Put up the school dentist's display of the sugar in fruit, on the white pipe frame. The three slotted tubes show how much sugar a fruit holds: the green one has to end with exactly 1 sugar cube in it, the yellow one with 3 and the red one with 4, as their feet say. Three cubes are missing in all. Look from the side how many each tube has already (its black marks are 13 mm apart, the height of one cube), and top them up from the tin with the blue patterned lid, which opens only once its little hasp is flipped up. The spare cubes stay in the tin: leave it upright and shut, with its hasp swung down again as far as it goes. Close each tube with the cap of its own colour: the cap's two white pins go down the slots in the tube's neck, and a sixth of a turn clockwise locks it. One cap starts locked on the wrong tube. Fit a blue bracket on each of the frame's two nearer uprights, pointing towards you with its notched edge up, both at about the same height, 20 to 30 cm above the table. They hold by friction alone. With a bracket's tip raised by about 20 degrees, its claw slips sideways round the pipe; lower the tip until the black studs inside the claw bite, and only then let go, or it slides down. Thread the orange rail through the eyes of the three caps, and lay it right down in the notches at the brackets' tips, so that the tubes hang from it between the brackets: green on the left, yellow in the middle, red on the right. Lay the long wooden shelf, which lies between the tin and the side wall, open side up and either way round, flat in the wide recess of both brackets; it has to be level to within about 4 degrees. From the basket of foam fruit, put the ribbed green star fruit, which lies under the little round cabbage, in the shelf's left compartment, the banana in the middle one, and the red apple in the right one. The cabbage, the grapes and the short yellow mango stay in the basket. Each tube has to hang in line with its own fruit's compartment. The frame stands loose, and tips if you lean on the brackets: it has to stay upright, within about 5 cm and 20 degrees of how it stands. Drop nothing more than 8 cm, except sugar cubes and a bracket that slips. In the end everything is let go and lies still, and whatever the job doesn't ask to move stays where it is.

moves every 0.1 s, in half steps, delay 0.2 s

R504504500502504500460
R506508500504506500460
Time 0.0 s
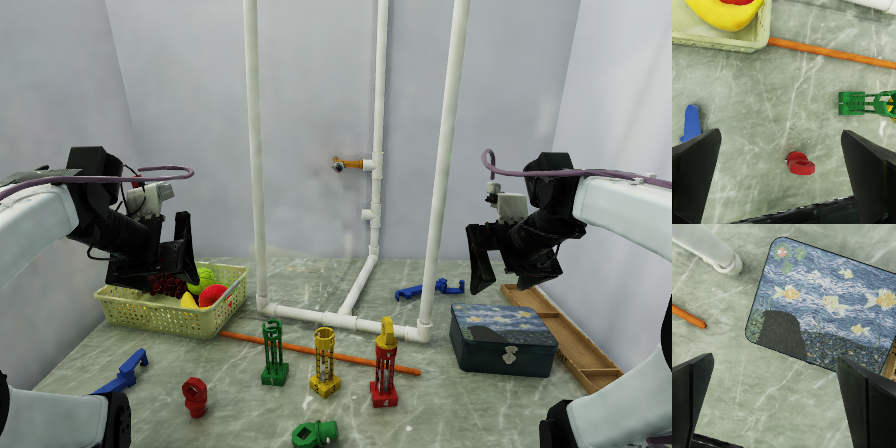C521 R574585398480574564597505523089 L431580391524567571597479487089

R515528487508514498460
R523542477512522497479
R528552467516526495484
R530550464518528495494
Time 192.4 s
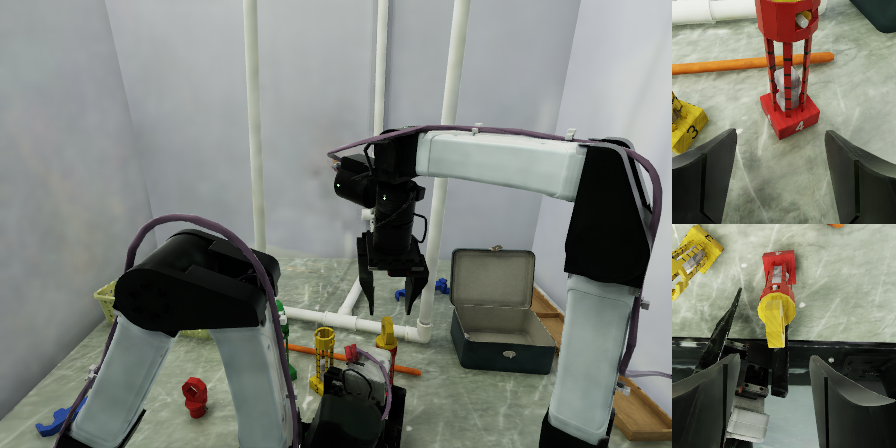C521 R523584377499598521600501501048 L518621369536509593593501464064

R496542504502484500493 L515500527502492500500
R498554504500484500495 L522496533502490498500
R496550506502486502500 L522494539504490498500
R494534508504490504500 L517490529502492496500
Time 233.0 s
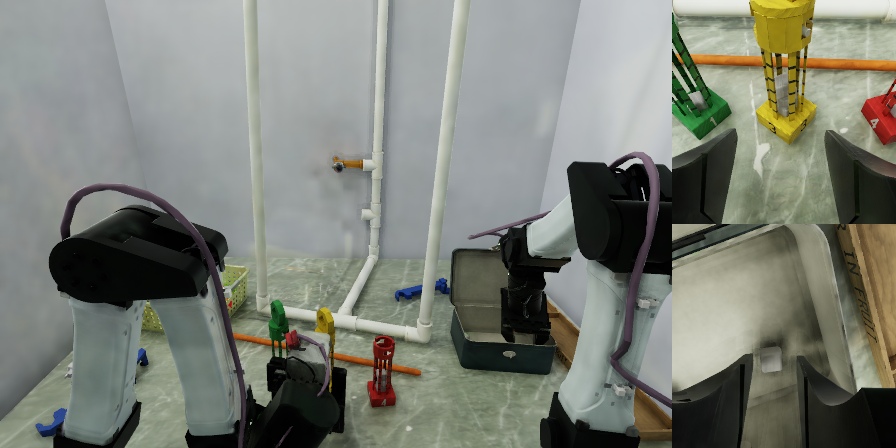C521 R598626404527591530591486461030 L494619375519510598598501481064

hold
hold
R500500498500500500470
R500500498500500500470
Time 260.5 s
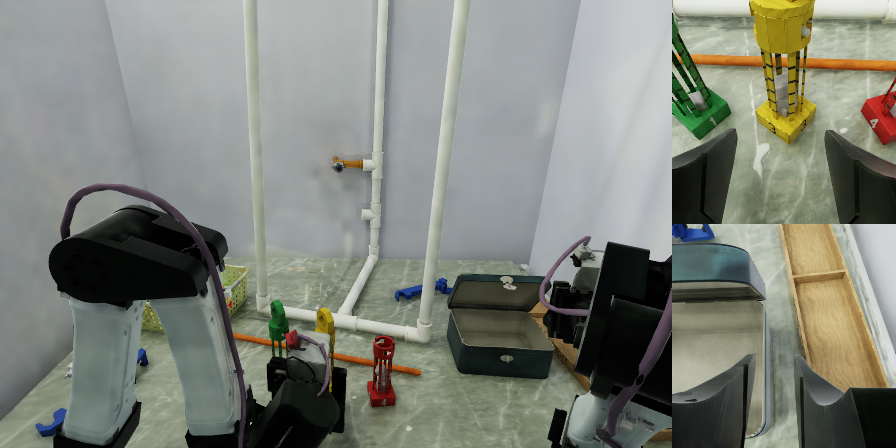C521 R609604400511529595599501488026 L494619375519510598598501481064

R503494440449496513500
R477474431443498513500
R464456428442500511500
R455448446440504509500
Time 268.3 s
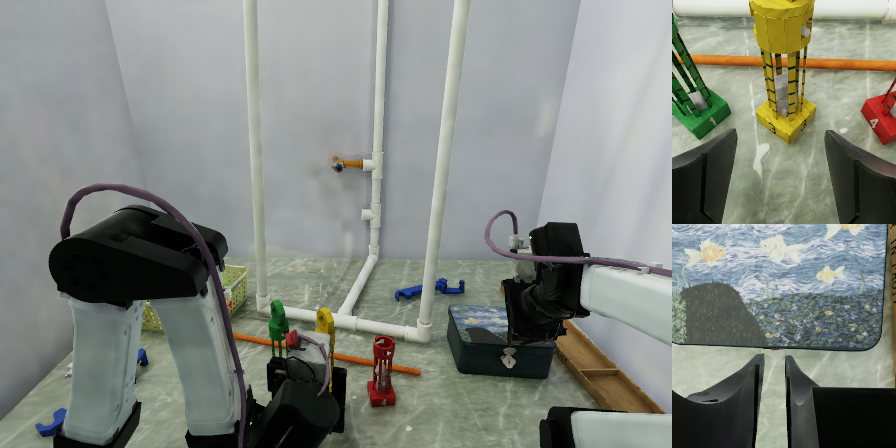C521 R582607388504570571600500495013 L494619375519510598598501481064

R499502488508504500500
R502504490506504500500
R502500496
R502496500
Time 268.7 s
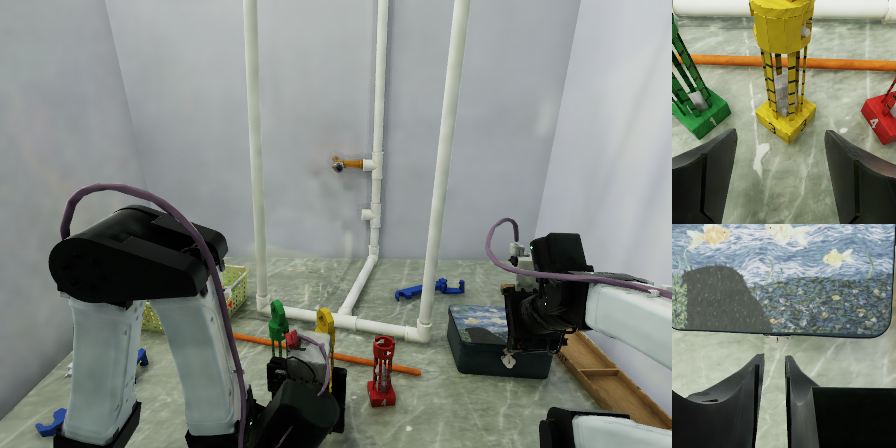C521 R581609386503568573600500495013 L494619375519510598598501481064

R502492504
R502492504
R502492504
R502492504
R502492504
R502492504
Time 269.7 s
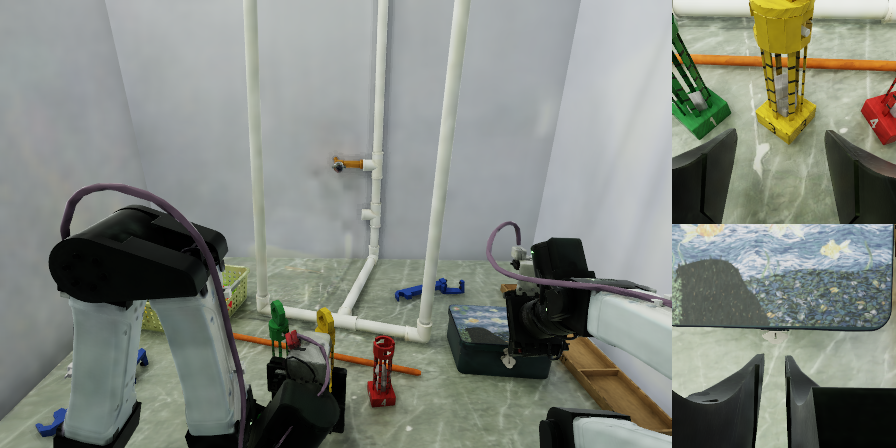C521 R582609385505568574600500494013 L494619375519510598598501481064

R500494504
R500494504
R500494504
R500494504
R500494504
R500494504
R500494504
R500494504
R500494502
R500496502
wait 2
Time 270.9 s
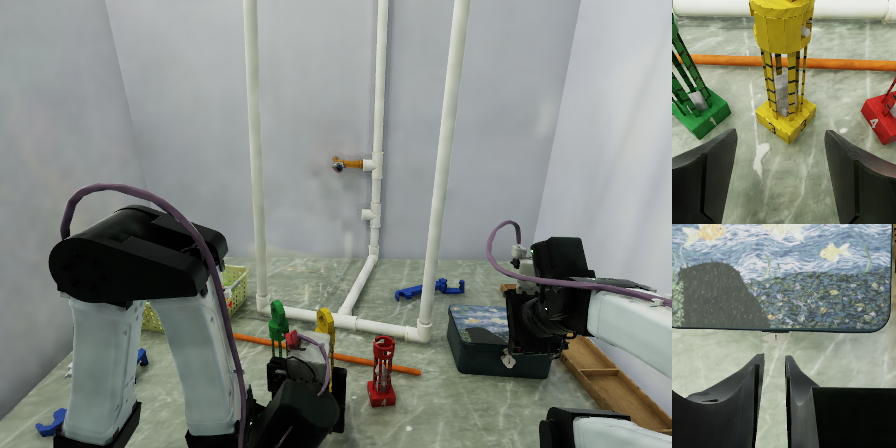C521 R582609386505567574600500494013 L494619375519510598598501481064

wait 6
R498506496
R498510494502502500500
R496522490
R495536486500506500500
R497554484496506500500
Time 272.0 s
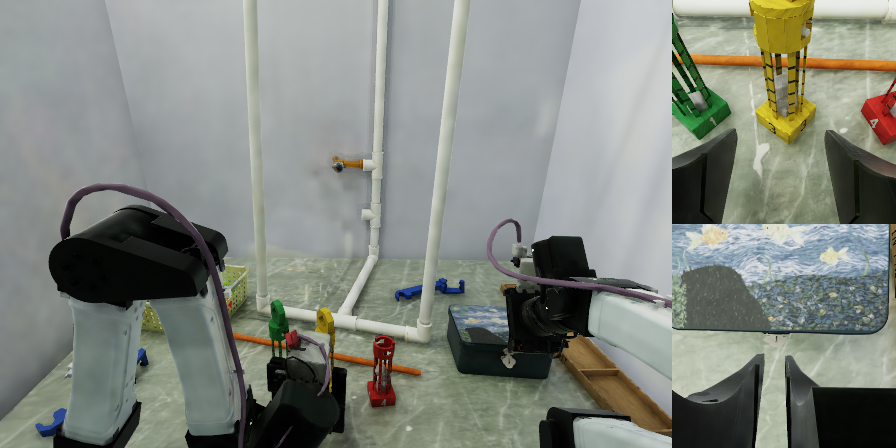C521 R581607386505565576600500494013 L494619375519510598598501481064

R499562486494506500500
R504558494494504500500
R504556500
R502552506
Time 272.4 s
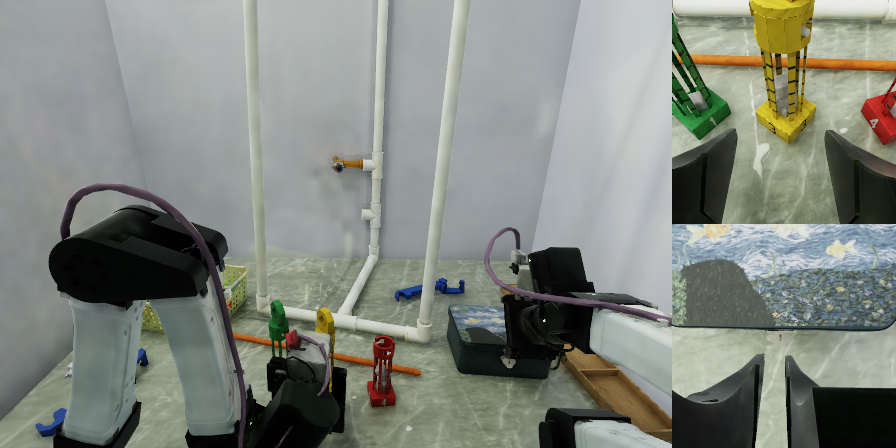C521 R581611385506564577600500493013 L494619375519510598598501481064

R502550510
R502540506
R504534508500502500500
R502532506
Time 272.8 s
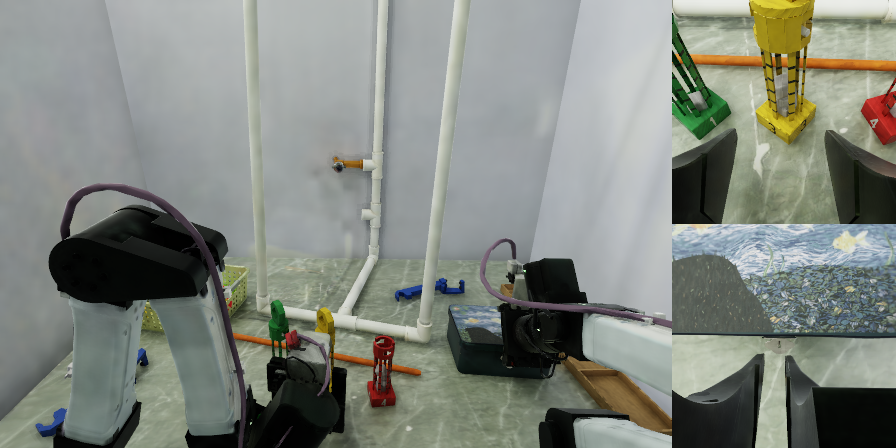C521 R581617387506565576600500493013 L494619375519510598598501481064

R502536506
R502534502
R502534502
R504532504
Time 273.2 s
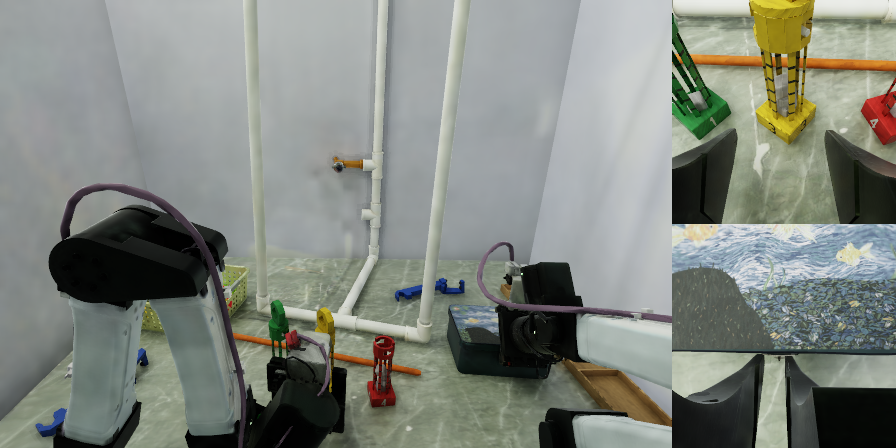C521 R581618389506563577600500493013 L494619375519510598598501481064

R504530502
R504524498
R504522494
R504520490
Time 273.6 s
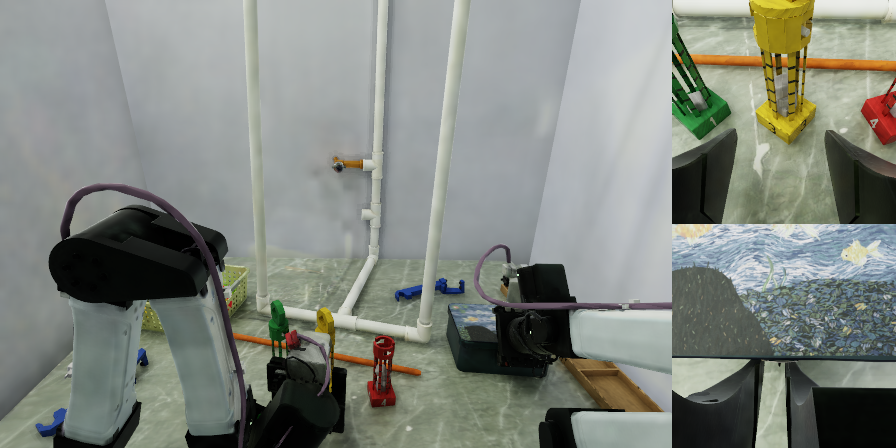C521 R581620391506564577600500493013 L494619375519510598598501481064

R503522488
R503522488
R501520488
R500514490
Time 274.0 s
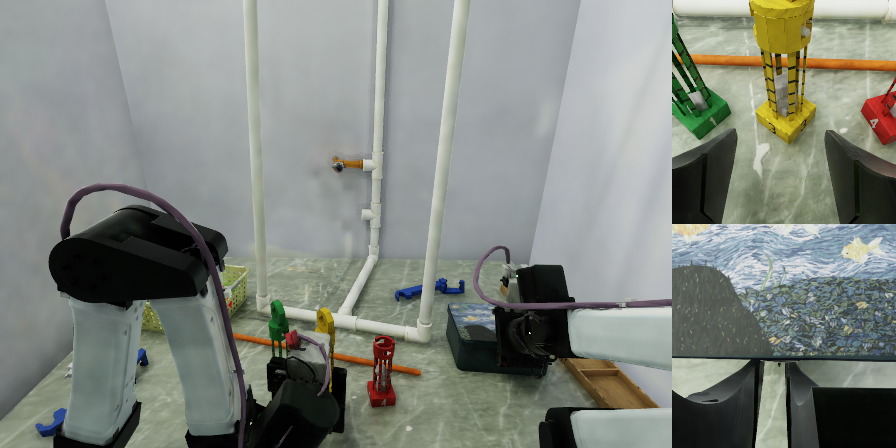C521 R581620391506564577600500492013 L494619375519510598598501481064

R500508494
R500504496
hold
hold
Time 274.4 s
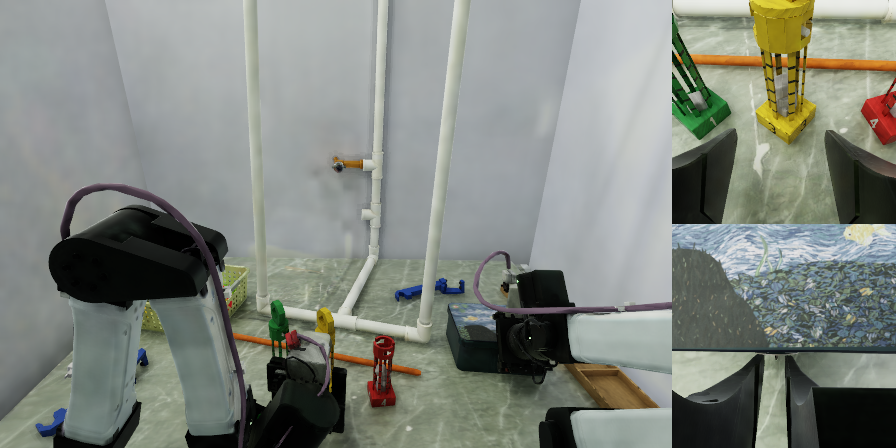C521 R581622390506565576600500492013 L494619375519510598598501481064

hold
R499508480492500500525 L488508499498500504500
R498512464486500501525 L476516495494500508500
R499508436482502501518 L449506490486500505500
R498502414480502499500 L427492486480498497500
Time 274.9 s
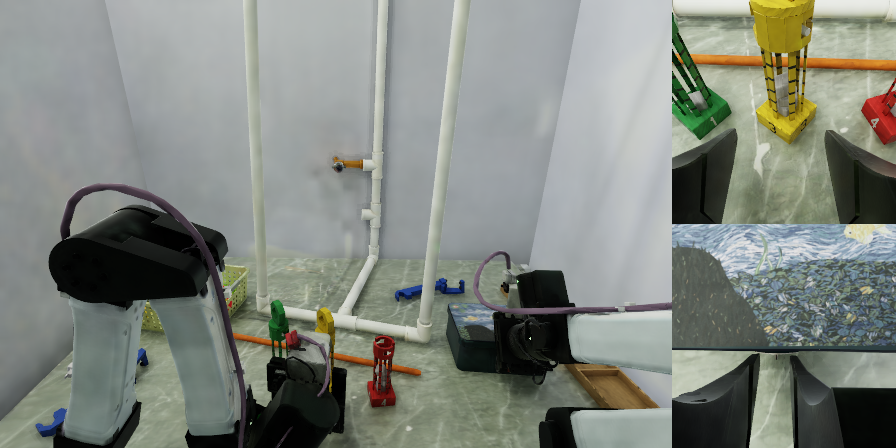C521 R581622389506566575600500492037 L494620374519510598598503481064

R498494414482504497500 L409478484476494497500
R498494418482506495500 L399482487472492505500
R498496426480508495500 L389492489471490517500
R481488441484506493500 L389488491469488524500
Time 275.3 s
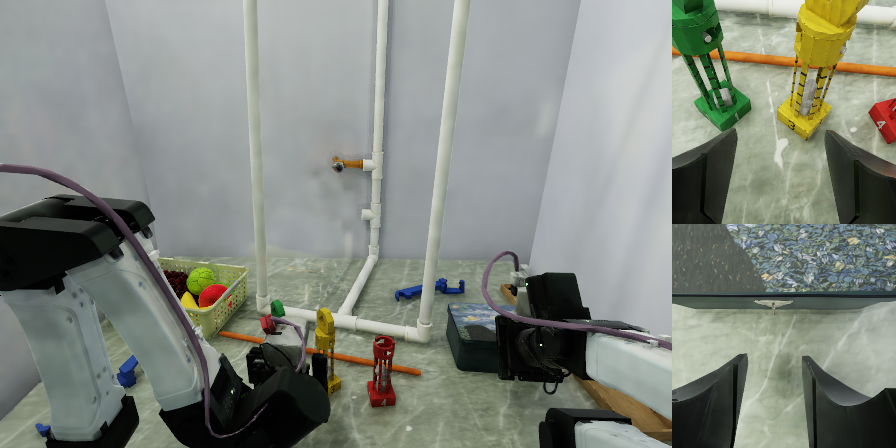C521 R581619381507565575600499491038 L485614373519517597598493483064

R466474456492504490500 L390476493469486524500
R452468466498502490500 L388472496471484527500
R477472475500510492500 L406484499477486527500
R477476481500512492500 L414482498477486525500
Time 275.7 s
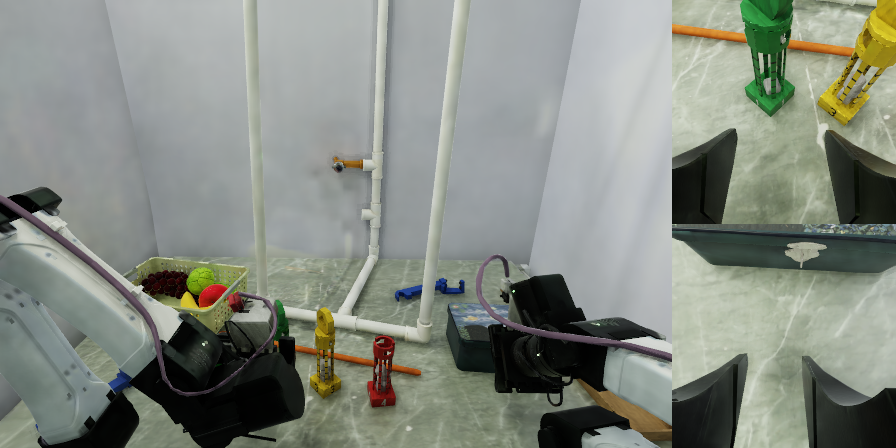C521 R572618374503569572600496500038 L472609371514531594599495487064

R467480484498510494500 L420478498477486519500
R439478485498498494500 L420464498475486513500
R451476490 L436468497478488509500
R456476494504502498500 L436470497477490513500
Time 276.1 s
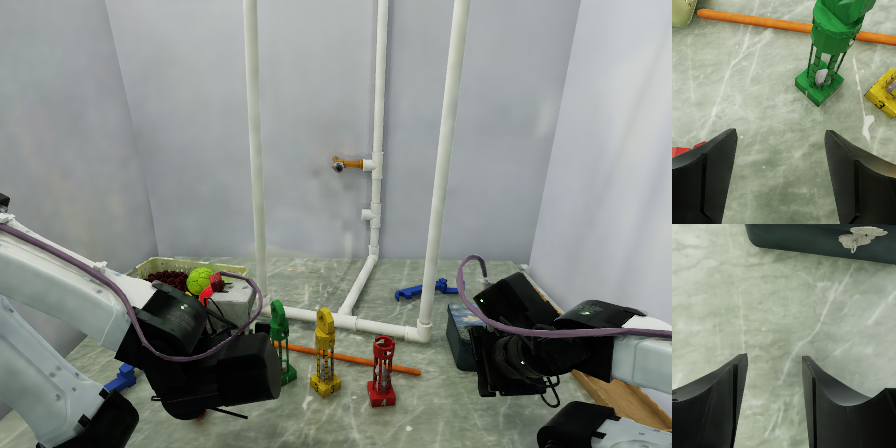C521 R563617370500572570600494506038 L461605371505542591600501494064

R450476492504498498500 L434472497475492517500
R431476487500488496500 L428466500473492519500
R445478491500490496500 L442472497479496517500
R444478495502490498500 L444468495479500515500
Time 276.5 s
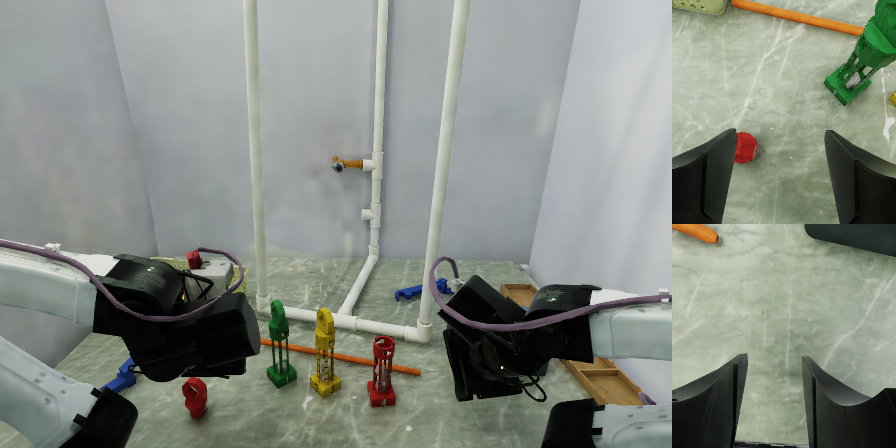C521 R555616368497573568599493512038 L454601372499550587600501501064

R438478495502488498500 L442468495475502515500
R416474494502480498500 L436462499471500513500
R432474499504484500500 L454468496479504511500
R432478499502484500500 L460468496478512509500
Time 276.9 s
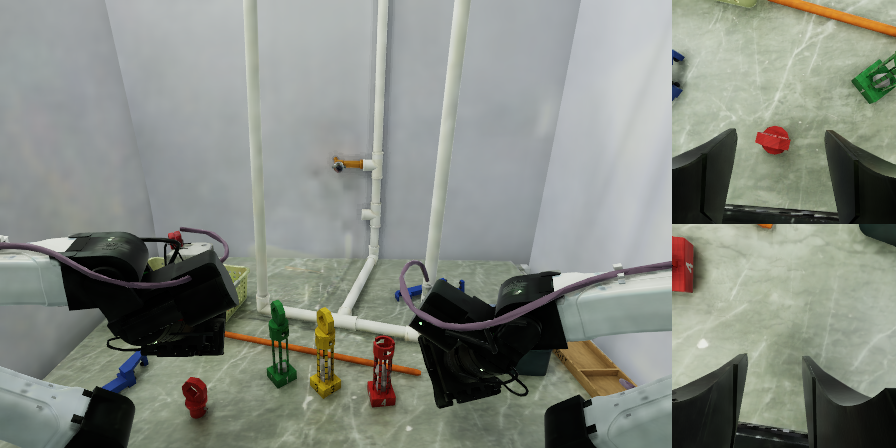C521 R543615365491576564597491524038 L443595373492559580600503508064

R428476496502480500500 L460470496478516509500
R406474493500472500500 L446456505478510505500
R395476489498466500500 L446446509484514501500
R397478487498462500500 L455444512486520499500
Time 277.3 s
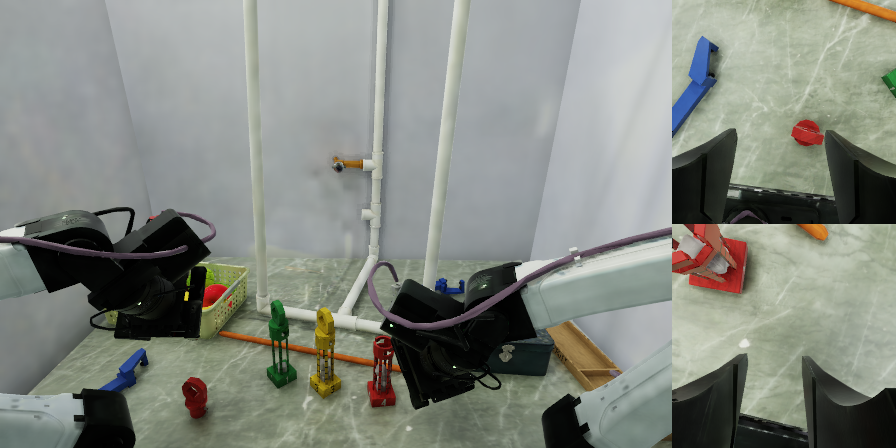C521 R535615364488577563594489531038 L435591373488566575599506510064

R395476487498462500500 L457444516490524496500
R393476487498460498500 L459442520496526496500
R395478489496460498500 L459440524500526496500
R397478489496458498500 L457444528500526496500
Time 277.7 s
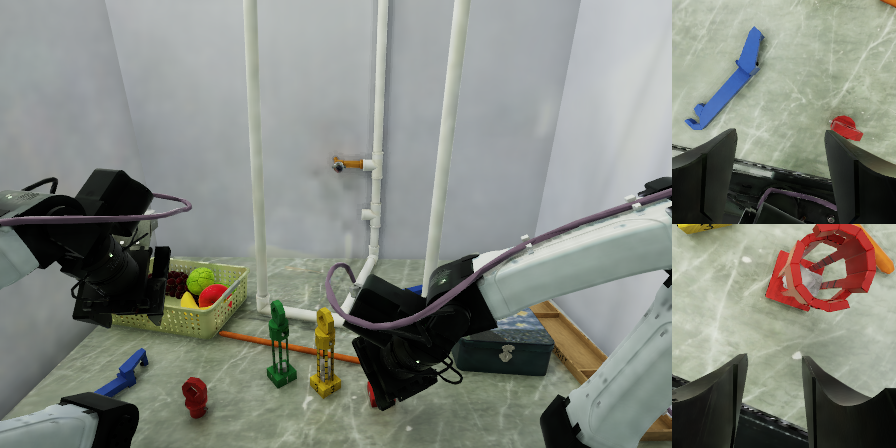C521 R518613363478579558587489548038 L420584372482573566598506519064

R423482490498466498500 L477456527502528496500
R421482488498466498500 L473458521502526496500
R415482488498464498500 L469458516504522494500
R401480489496462498500 L448450511506512494500
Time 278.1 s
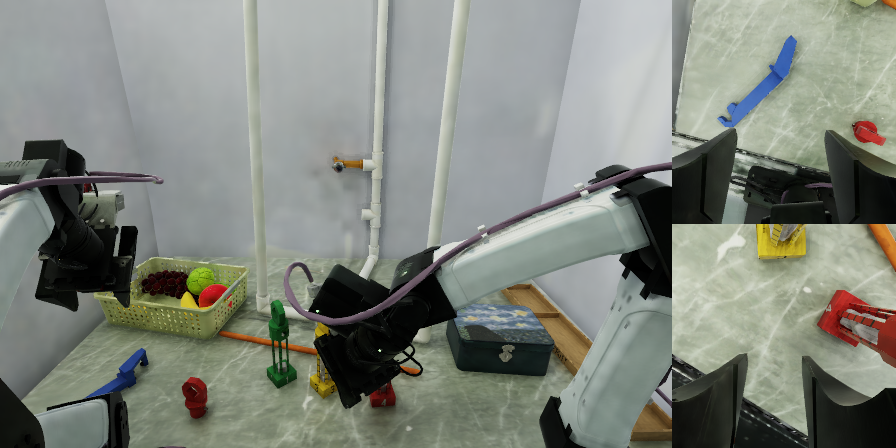C521 R507612363471580553580490560038 L411578374482575564598506520064

R393478489496460500500 L448454511506510494500
R393478489496458498500 L463462512506514494500
R397478487496460498500 L472466509508514496500
R397480489496460498500 L483470511508512498500
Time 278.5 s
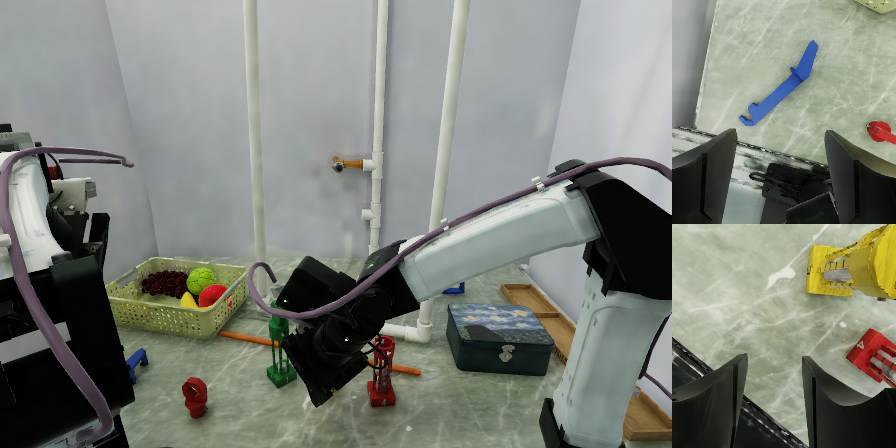C521 R494611363465582546570491571038 L401573373482576562597504524064

R399482491494462496500 L486474509508508498500
R407482491494464494500 L491476510508506498500
R410484492492468492500 L496480510508504498500
R418488494492470490500 L501482512508504498500
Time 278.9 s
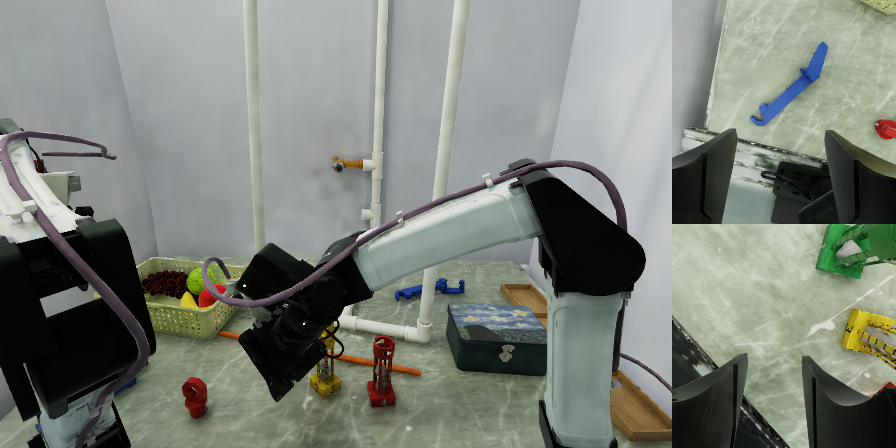C521 R478609364457582538558493581038 L397571373483577562597503523064

R424490496491472488500 L505484514508506498500
R426494498489474489500 L505484514508506498500
R434494501489478489500 L505484514508506498500
R442494505489480489500 L505484514508506498500
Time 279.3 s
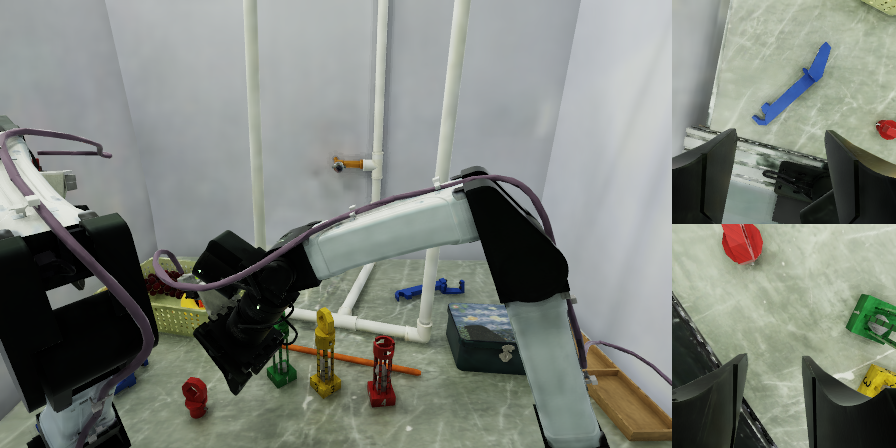C521 R462607364453583530547495588038 L396571372483577562597503523064

R466498502491486488500 L505486512508506498500
R478502501493486488500 L504492508506504498500
R486504499494488490500 L502496504
R482502501494488492500
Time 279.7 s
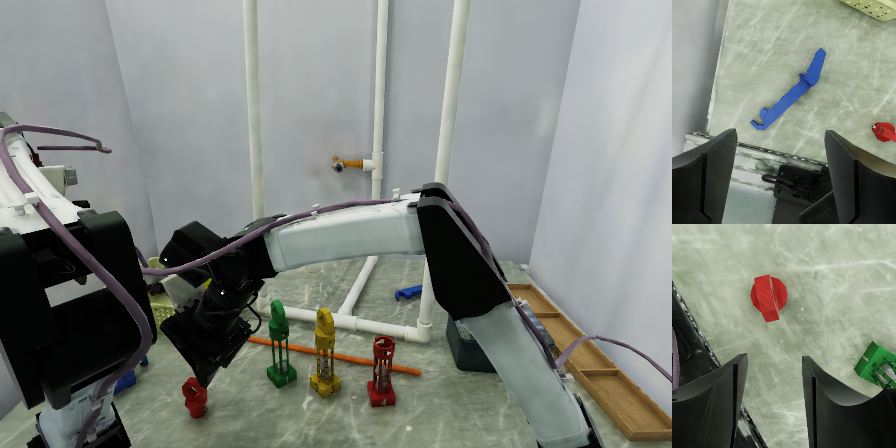C521 R450606366452585523540498592038 L396569374485575565598501521064

R484502503496490494500
R488500503496490494500
R492500500496490494500
R492498500496492496500
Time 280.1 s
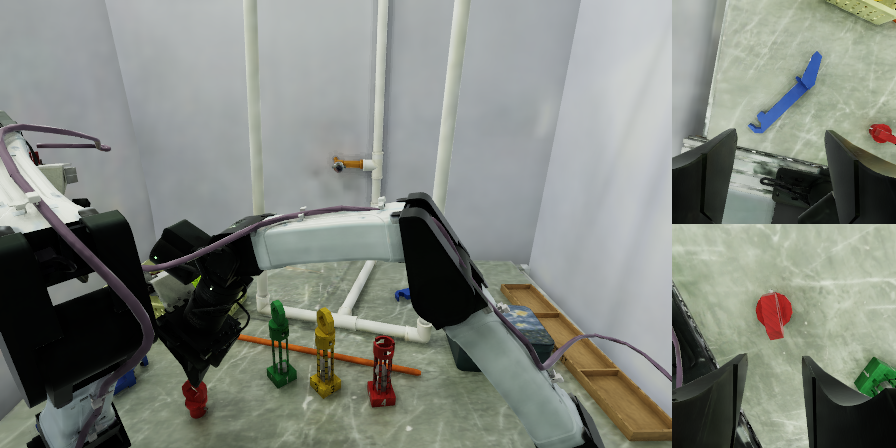C521 R446607368452586520537499593038 L397569374486574566598500520064

R492500502498492498500
R492500502498494498500
R494500502500494498500
R494498500
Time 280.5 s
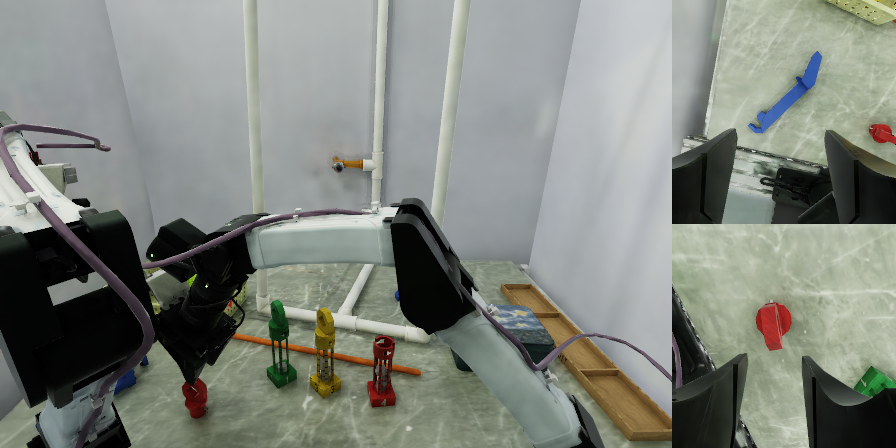C521 R445607368452586518535500594038 L397569374486574566598500521064

hold
R502496496
R502496496
R502496496
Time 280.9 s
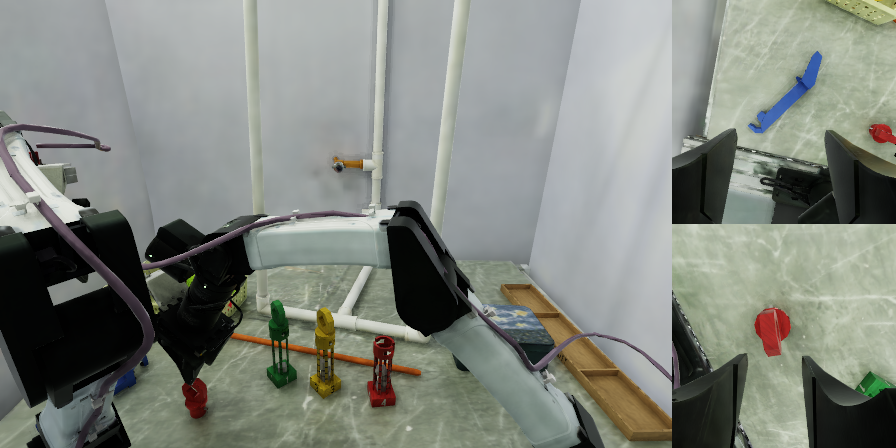C521 R444607369451585518535500594038 L397569374486574566598500521064

R502498496
hold
R504502498
hold
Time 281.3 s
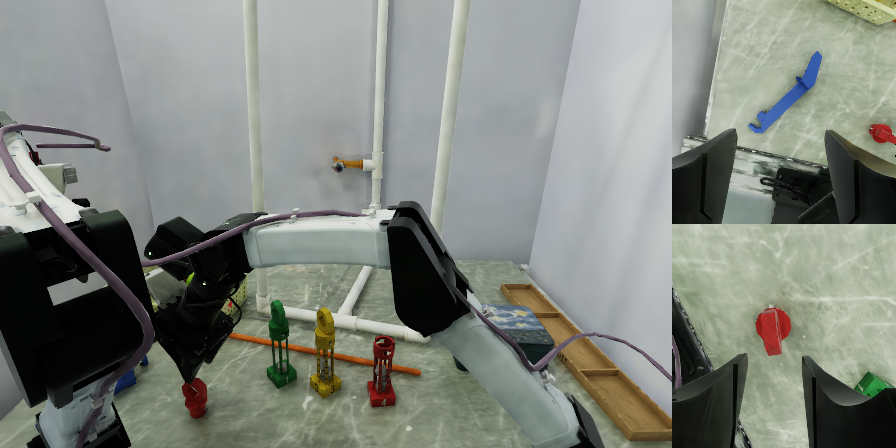C521 R444607369452586518533499594038 L397569374486574566598500521064

hold
hold
hold
hold
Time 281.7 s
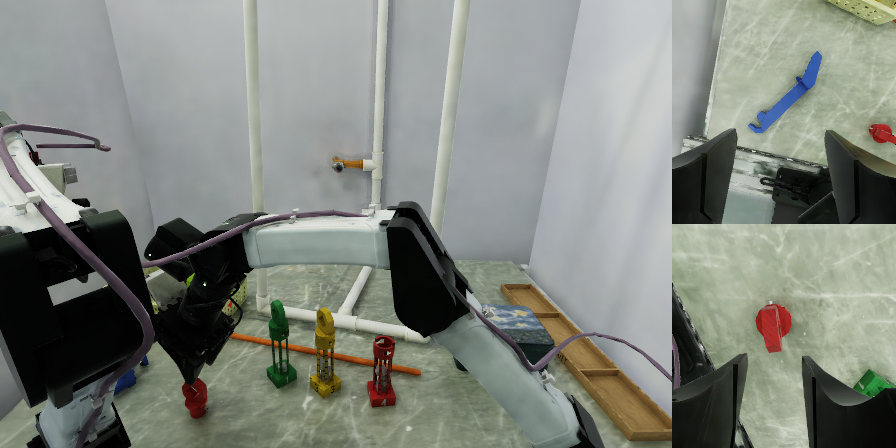C521 R444607369452586517533500594038 L397569374486574566598500521064

R496506500500498500500
R494512498500494500500
R490524498500490500500
R486532499500488500500
R486530499500490502500
R486530501500494504500
R488526503
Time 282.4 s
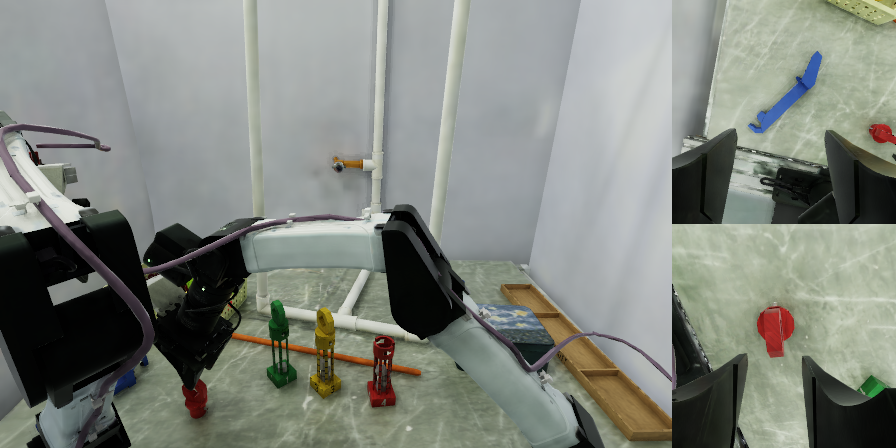C521 R443611368453587514529500596038 L397569374486574566598500521064

R490528502
R492530502
R494528502
R494532502
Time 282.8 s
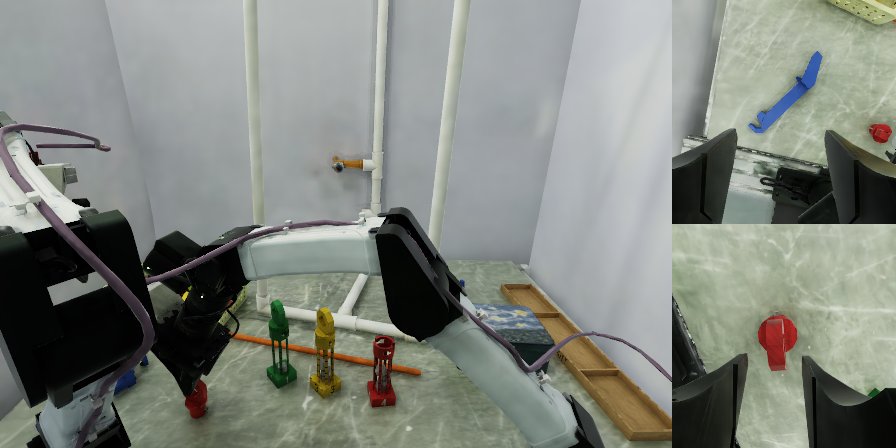C521 R442612368451586514527500596038 L397569374486574565598500521064

R496534502
R498528502
R500524502
R500518502
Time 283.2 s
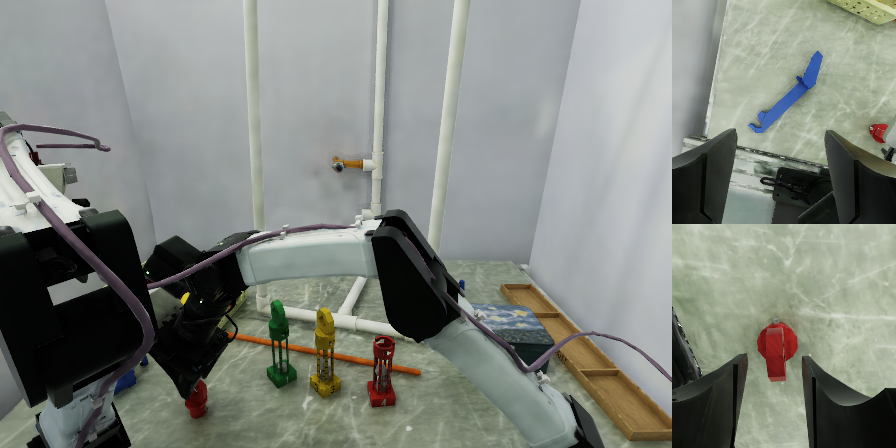C521 R441615368451586514527500596038 L396569374486574565598500521064

R500516502
R502516500
R502516500
R502514502
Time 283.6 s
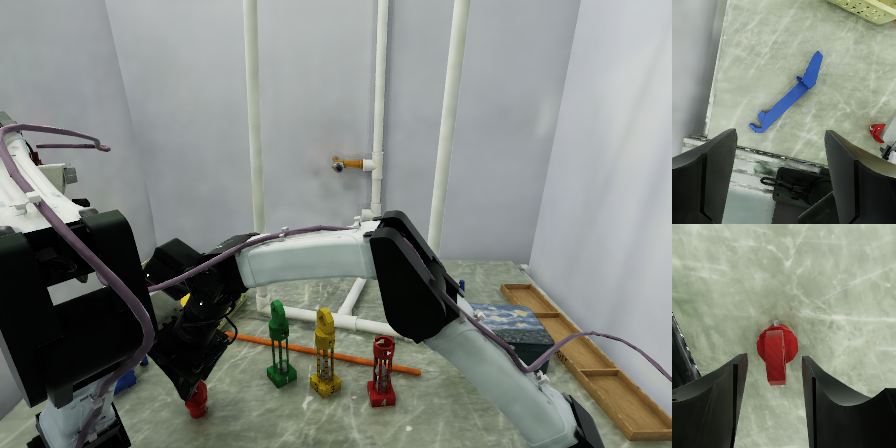C521 R441615368451586514527500596038 L396569374486574565598500521064

R500508502
hold
hold
hold
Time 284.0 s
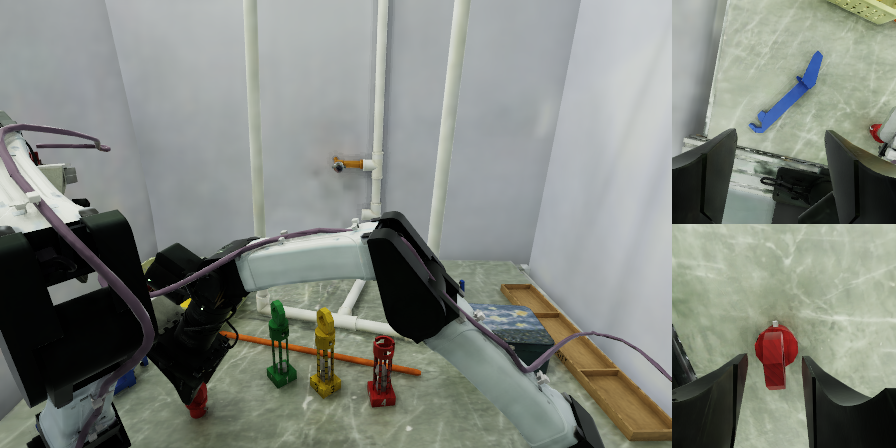C521 R441617369451586514527500596038 L396569374486574565598500521064

hold
hold
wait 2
R502500498500498498462
R502502498500498498462
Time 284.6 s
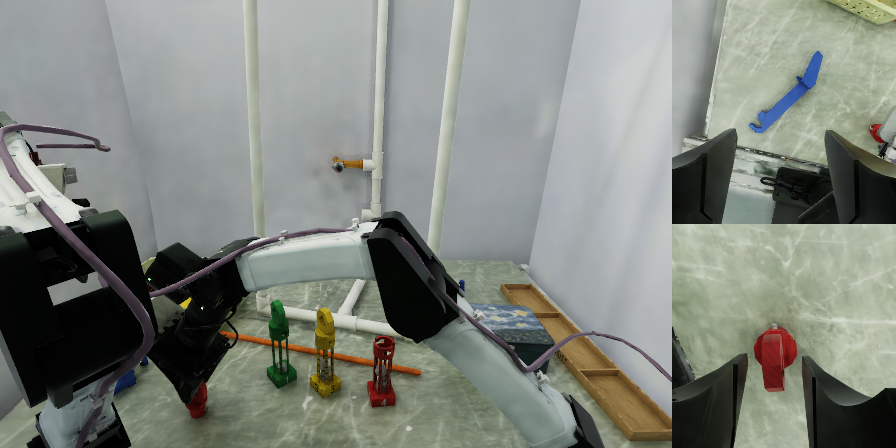C521 R441617369451586514527500596038 L396569374486574565598500521064

R502500498500500498476
R502500500500500498489
R502500500500500498489
R502500500500500498489
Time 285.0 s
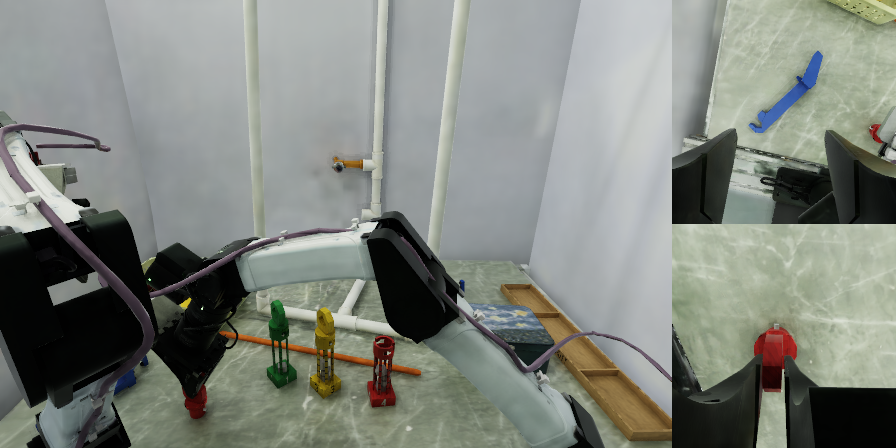C521 R441617369451586514527500596012 L396569374486574565598500521064

hold
hold
hold
R504500500
R508498498500500496490
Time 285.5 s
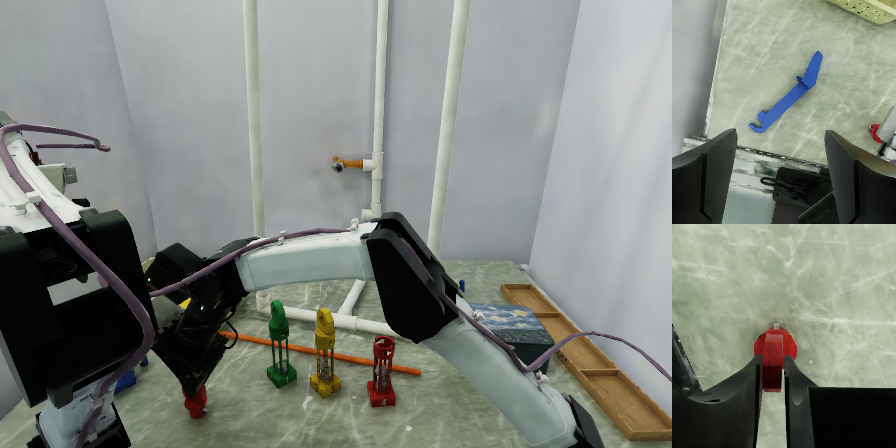C521 R441617369451586513527500596012 L396569374486574565598500521064

R512496495
R514474495498500494490
R516454495498500494490
R518426497498502498490
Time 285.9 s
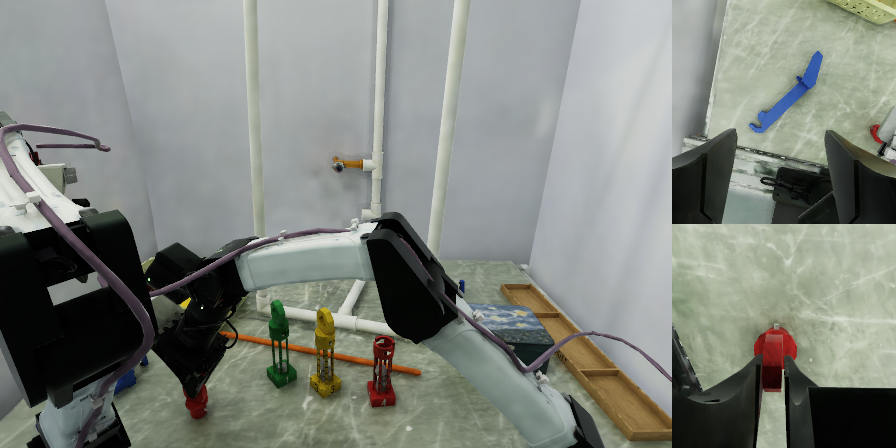C521 R441617368452587513527500596012 L396569374486574565598500521064

R516404499500504506490
R540408500498508508490 L502502500500498500500
R562408501498510510490 L506504498500496500500
R568404501499512514490 L506504498
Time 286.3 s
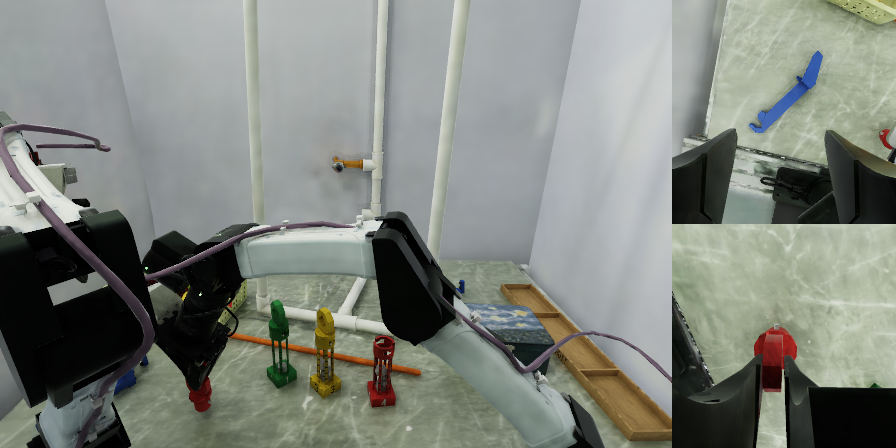C521 R444612368456589512527500596012 L396569374486574565598500521064

R568398501501510518490 L516514497500492498500
R564406497501510520490 L526524499502490498500
R570424491501508518490 L536530496502486498500
R546440494501506516490 L524526497502486498500
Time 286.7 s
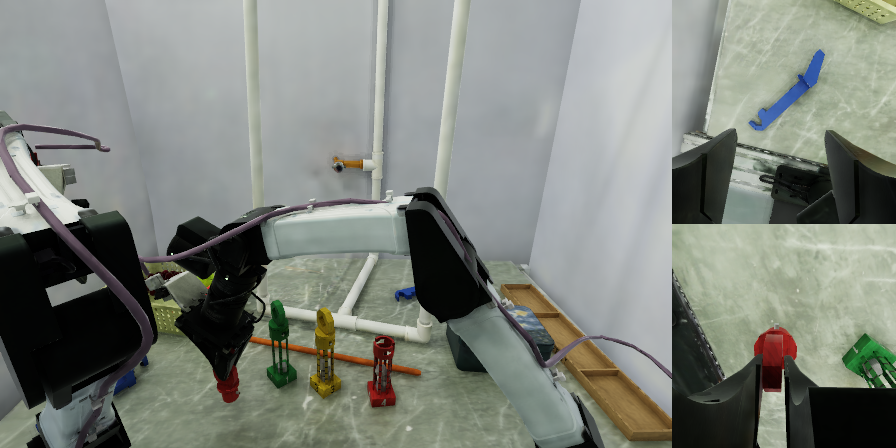C521 R458605367459590512530501595011 L398570374485575564597500523064

R544440494501506516490 L524526499504480500500
R548438496503504518490 L530534499506476500500
R572440490501504514490 L544546498508474500500
R554440493503504516490 L526534497508474500500
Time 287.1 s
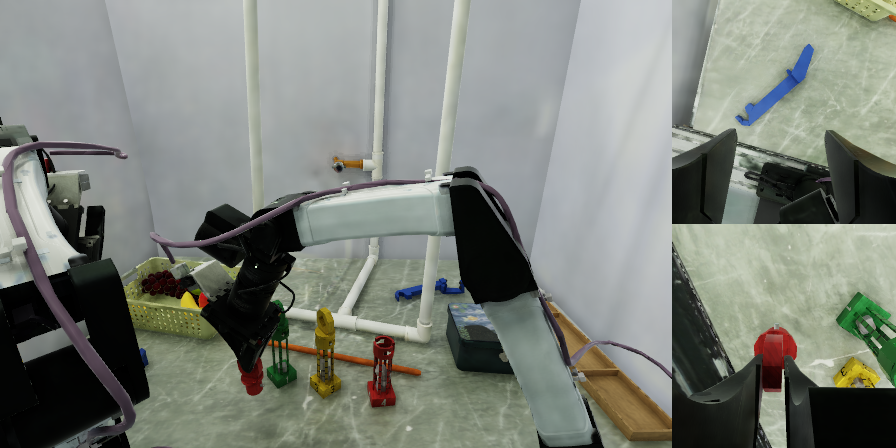C521 R468602366460591512531501595011 L405573372482574565597501526064

R550432498503504518490 L526526503514474501500
R558440497503502514490 L530526509518474503500
R578446496502500510490 L553538513520482503500
R560452497502500510490 L533526510520478503500
